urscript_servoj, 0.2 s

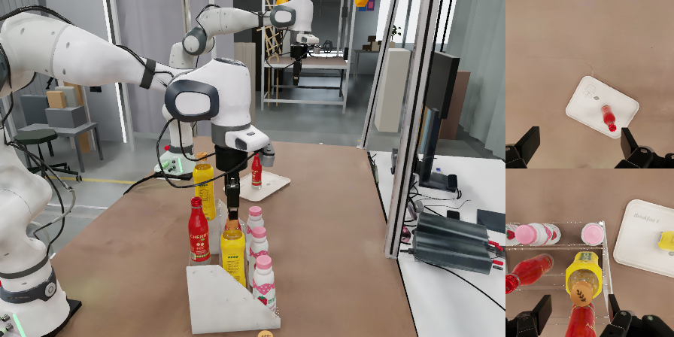R joints 9 -5 6 -116 0 111 -1, 510 -386 341, 0 0 -100, 29 -96 0, 67. L joints 2 7 -3 -79 -1 83 -3, 574 525 493, -4 -4 -100, 4 -100 4, 88. Camera 712 -1128 778, -18 90 -39, 98 20 0
servoj([0.1579, -0.0840, 0.1020, -2.0311, 0.0046, 1.9388, -0.0233]) # right
rq_move(61) # right
servoj([0.0325, 0.1212, -0.0476, -1.3735, -0.0256, 1.4494, -0.0455]) # left
rq_move(0) # left

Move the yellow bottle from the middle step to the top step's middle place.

servoj([0.1581, -0.0766, 0.1024, -2.0435, 0.0032, 1.9551, -0.0220]) # right
rq_move(59) # right
